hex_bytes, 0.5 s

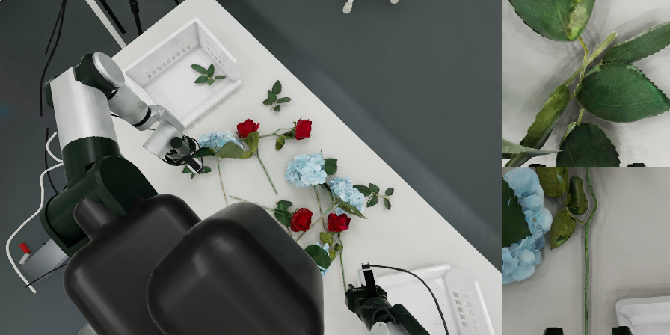R 332 917 -211, -3 95 30, 99 -1 13, 27. L -254 1020 242, 0 100 0, -70 0 -72, 44. Camera 1056, 0 98 18, 100 0 0

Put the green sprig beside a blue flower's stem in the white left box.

800800800800800800B228018028438008008007DC
